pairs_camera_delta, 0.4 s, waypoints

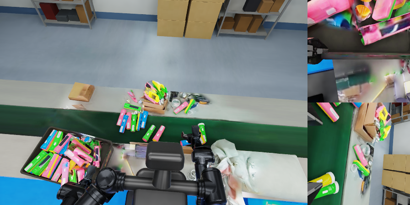R 280 229 1327, -7 -34 94, 100 -7 5, 107. L -408 552 1158, 2 28 96, 97 24 -8, 0. Camera 1388, 2 -57 -82

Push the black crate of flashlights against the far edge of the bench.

L: position x=+37 y=-1 z=+1 rotation rx=-0.1 ry=+1.0 rz=-2.7
